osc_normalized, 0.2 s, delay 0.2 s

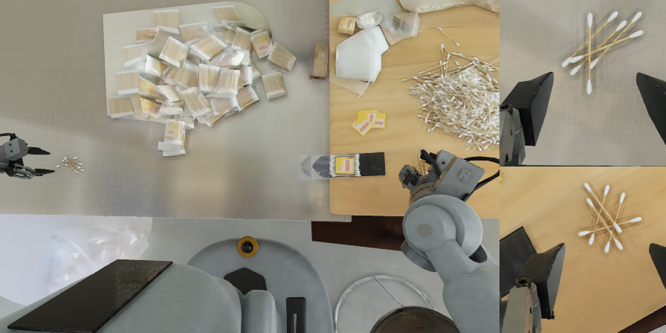R 311 -457 91, 43 -24 -87, -49 -87 0, 62. L 364 574 8, 16 -35 -93, -90 -43 1, 62. Camera 156 -196 850, 22 17 -96, 4 -99 -17

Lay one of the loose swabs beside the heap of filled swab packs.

[0.000, 0.000, 0.000, 0.000, 0.000, 0.000, -0.26, -0.002, 0.001, -0.001, 0.000, 0.000, 0.000, -0.26]
